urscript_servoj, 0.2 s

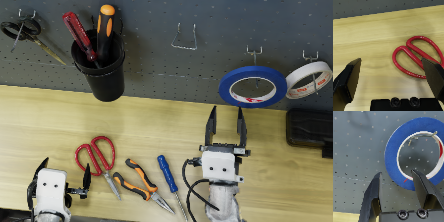R joints -30 -4 16 32 -13 -26 -28, 373 -79 216, 99 3 16, -2 -96 27, 40. L joints -17 13 9 55 -1 -32 -5, 275 237 57, 90 7 -43, 1 -99 -16, 83. Camera 119 2 826, 37 4 -93, 12 -99 0
servoj([-0.5192, -0.0738, 0.2845, 0.5658, -0.2342, -0.4492, -0.4952]) # right
rq_move(133) # right
servoj([-0.2918, 0.2324, 0.1580, 0.9578, -0.0181, -0.5613, -0.0787]) # left
rq_move(0) # left

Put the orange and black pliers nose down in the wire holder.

servoj([-0.2430, -0.1585, 0.2692, 0.1324, -0.1340, -0.2338, -0.3198]) # right
